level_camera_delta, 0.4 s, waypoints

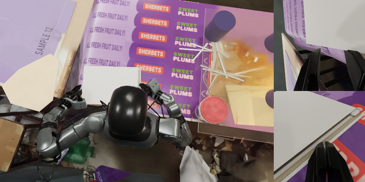R 41 919 208, -75 37 55, 65 20 74, 0. L -273 906 186, 39 52 76, -4 83 -55, 29. Camera 928, 2 98 19, 100 -2 0

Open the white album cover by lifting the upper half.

R500502499498500499500 L498497500501502498501
